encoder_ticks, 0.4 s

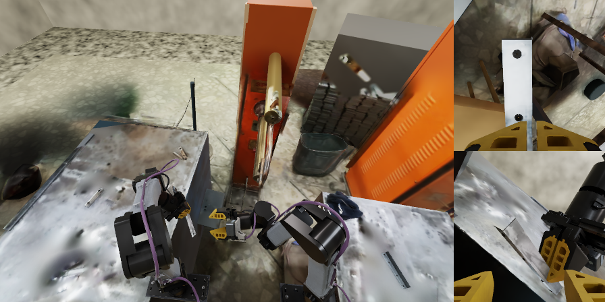R joints 43 110 30 81 -57 -39, 176 128 130, -19 98 1, 76 14 63, 44. L joints 23 87 55 -65 29 -14, 234 243 82, 10 -49 -87, 62 -65 44, 2. Camera -94 67 852, 65 4 -76, 9 -100 2
2539,3300,2384,2973,1395,1606,44,2313,3040,2677,1309,2382,1885,2

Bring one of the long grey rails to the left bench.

2582,3362,2437,2988,1514,1784,39,2388,3079,2737,1350,2225,1900,0
